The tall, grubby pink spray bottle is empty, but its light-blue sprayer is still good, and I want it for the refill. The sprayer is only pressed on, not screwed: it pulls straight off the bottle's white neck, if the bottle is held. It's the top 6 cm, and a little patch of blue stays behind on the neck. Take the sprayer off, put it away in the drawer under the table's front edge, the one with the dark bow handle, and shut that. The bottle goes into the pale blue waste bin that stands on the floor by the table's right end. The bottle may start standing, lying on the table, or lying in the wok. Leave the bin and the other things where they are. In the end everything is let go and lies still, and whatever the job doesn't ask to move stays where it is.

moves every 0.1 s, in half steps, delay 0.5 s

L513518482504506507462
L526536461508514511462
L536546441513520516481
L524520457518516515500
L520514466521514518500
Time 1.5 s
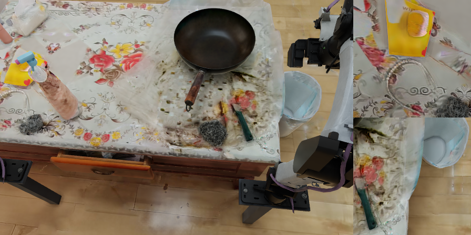C560 R582640373505588546599500490094 L330639399504588548599501489094

L522526470519516519500
L529544457517518523500
L518528465516512516500
L514522467519510517500
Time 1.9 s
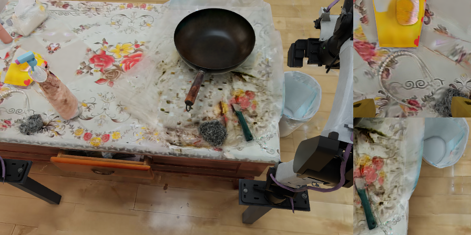C560 R582640373505588546599500490094 L336647390505587548598505480056

L517526468519508517500
L526542456518512520500
L516528466515506515500
L508526468517500514500
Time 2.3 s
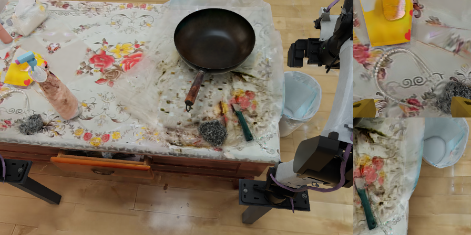C560 R582640373505588546599500490094 L342654383505584553593515468056

L509528466519500515500
L519544455519506519500
L505530468517498514500
L494528469518490515500
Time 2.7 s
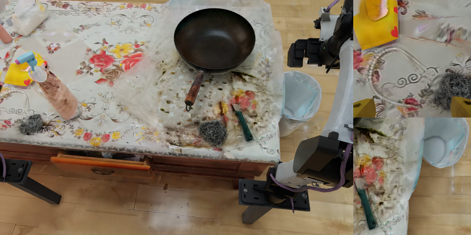C560 R582640373505588546599500490094 L348661375506581559586525457056

L493532467520490516500
L504546452520498521500
L488534470518490515500
L485528476521488514500
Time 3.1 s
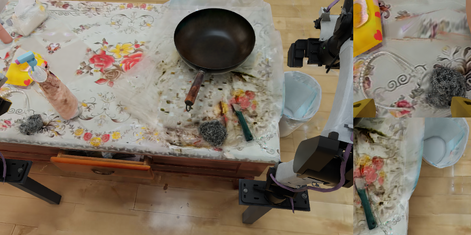C560 R582640373505588546599500490094 L355667367509577563577534447056

L491526475525490512500
L505538463527502517500
L497526479523496513500
L499522482524496507500
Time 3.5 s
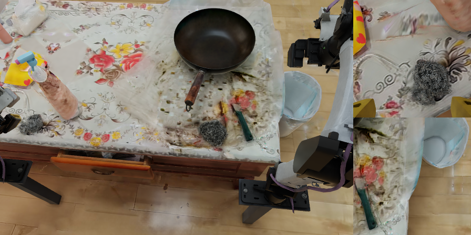C560 R582640373505588546599500490094 L360675358509575565569543442056

L509522479523502505500
L519534467526512513500
L512524480522508511500
L521526480520508507500
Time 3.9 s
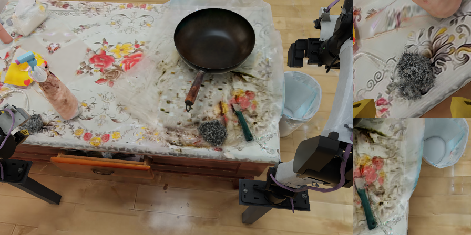C560 R582640373505588546599500490094 L364683351505571570561554442056

L528530476517512507500
L537542468521516514500
L530528477516514509500
L535528476515514507472
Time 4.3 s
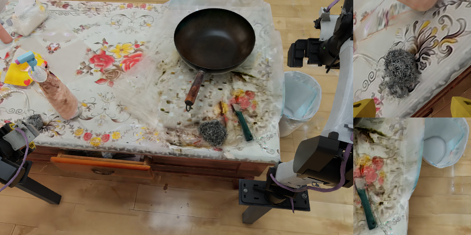C560 R582640373505588546599500490094 L367690345504565576553563444056

L545530473515518507472
L553540467520522512486
L544526476516520509500
L547526477517522511500
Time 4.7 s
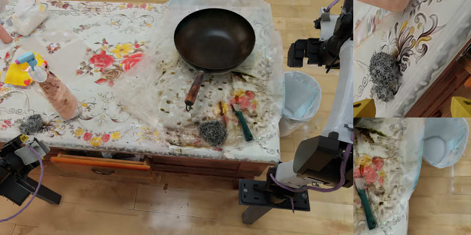C560 R582640373505588546599500490094 L371698339504560580544571445056

L550530479519524515500
L557542476522528520500
L543528483520524516500
L546526484520524516500
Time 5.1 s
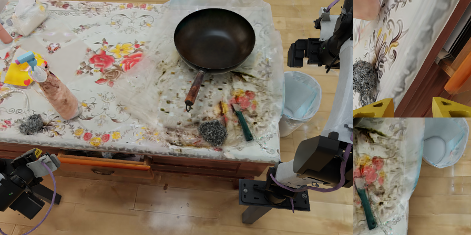C560 R582640373505588546599500490094 L377707334507557582536575445029

L551530486521526518500
L558542485524530523500
L543528490521526518500
L545528491522526520500
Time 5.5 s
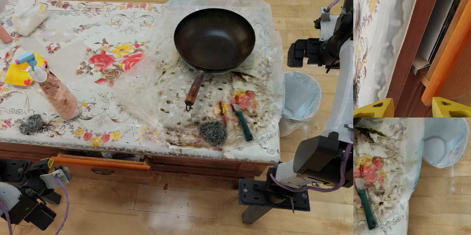C560 R582640373505588546599500490094 L384716330511554584526580446029

L551532488525526521500
L556542485526528522500
L544530492524524519500
L535520497521522518500
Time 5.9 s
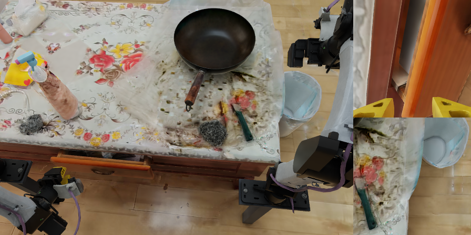C560 R582640373505588546599500490094 L392724326516551585515584447029

L533514498521520518500
L530514497520520516500
L524512503522516515500
L519508506521514514500
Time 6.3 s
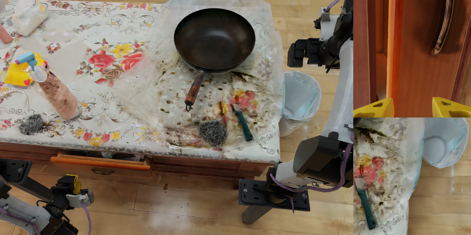C560 R582640373505588546599500490094 L399733322521547586504587451029

L517504507521512514500
L513500507518512513500
L511498508518510513500
L510498510517510511500
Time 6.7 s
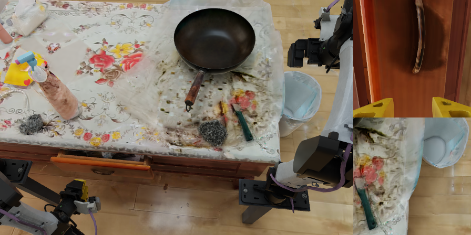C560 R582640373505588546599500490094 L404738320525546585497588453029

L510500510517510511500
L507496512517508511500
L504492511516506509500
L500490513515506507500
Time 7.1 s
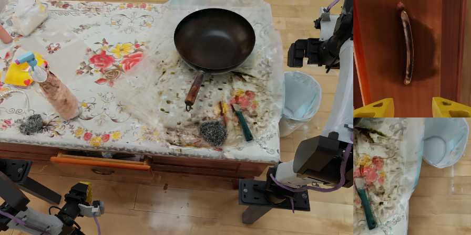C560 R582640373505588546599500490094 L406740319527545585492589456029

L500488516515504507500
L498488517515504507500
L496488518515504507500
L495488516515504507500
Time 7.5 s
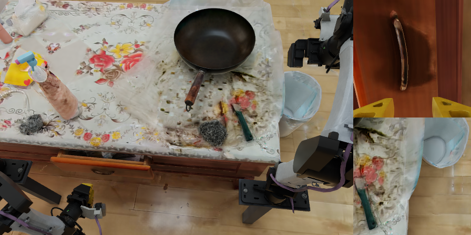C560 R582640373505588546599500490094 L408742318528544585490590457029

L495488516515504507500
L495488516515504507500
L495488516515504507500
L495488516515504507500
L495488516514502508500
L495488512511502508500
L498490508507500505500
L497492504505500504500
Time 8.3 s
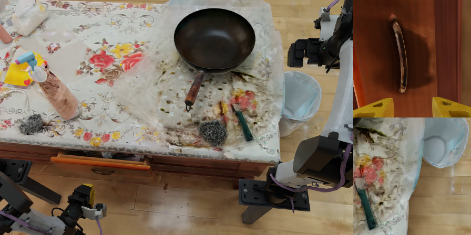C560 R582640373505588546599500490094 L408742318529543585490590458029

L497494504
L497496504
L497496504
L497496504
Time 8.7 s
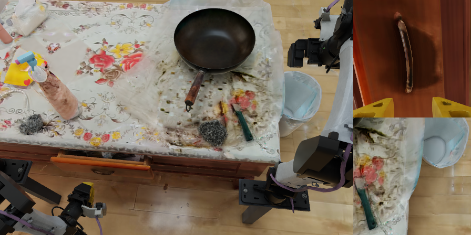C560 R582640373505588546599500490094 L408741320529540587488592462029

L497496504
L497496504
L497496504
L496498502
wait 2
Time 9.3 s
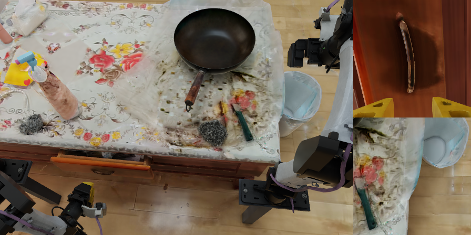C560 R582640373505588546599500490094 L408741320529540587487592462029

hold
hold
L514510517
L525520534
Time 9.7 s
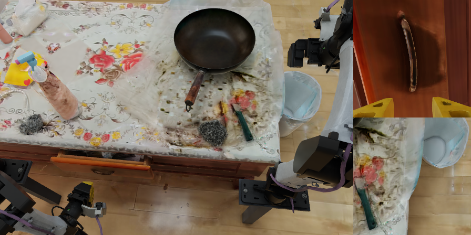C560 R582640373505588546599500490094 L408741320528539587486592463029

L525520534
L525522534
L525522525498506496500
L528522521498506496500
L525520521497504495500
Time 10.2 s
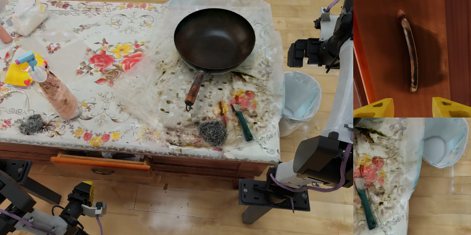C560 R582640373505588546599500490094 L409741322527539588485592464029

L521518518497504495500
L517514514497504495500
L514510508497504495500
L513510507499504494500
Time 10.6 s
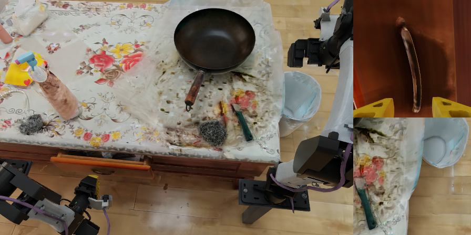C560 R582640373505588546599500490094 L411744328526539588484592464029

L514510508499502494500
L513510511499502494500
L512510514497502495500
L509508509497502495500
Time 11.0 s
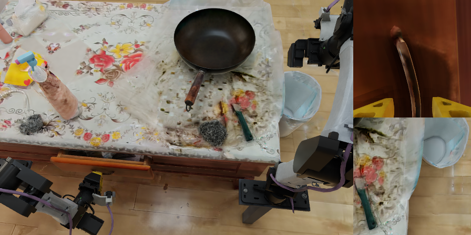C560 R582640373505588546599500490094 L413746331527539588484592464029

L508504502496502493500
L509502500498502492500
L507502501498500492500
L507500501499500494471
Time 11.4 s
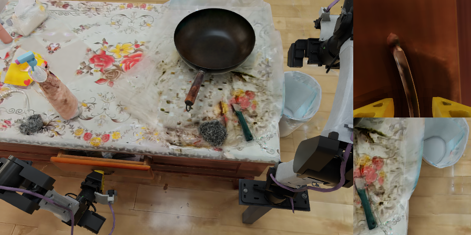C560 R582640373505588546599500490094 L414747333527539588484592464029

L505500502499500494471
L506502499497500495490
L505504497496502497491
L505504497496502497491
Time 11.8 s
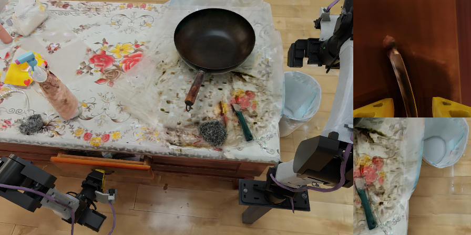C560 R582640373505588546599500490094 L415747334528540588483592464029

L505504497
L505504497
L505504497
L505504497
